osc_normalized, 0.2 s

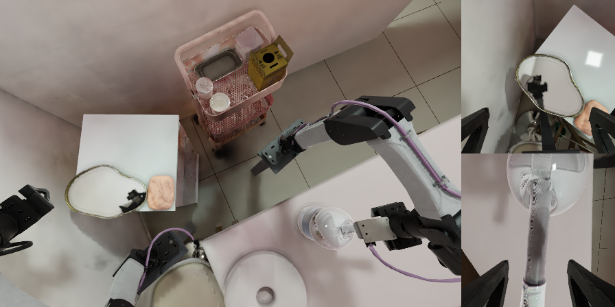R -343 -284 315, -16 3 -99, 88 -45 -16, 53. L 272 349 422, 45 -3 -89, -3 -100 1, 89. Camera 2 -3 969, 12 -14 -98, -65 -76 3

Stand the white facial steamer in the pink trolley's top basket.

[0.004, -0.001, 0.000, 0.000, 0.001, 0.004, -0.20, 0.000, 0.000, 0.000, 0.000, 0.000, 0.000, -1.00]
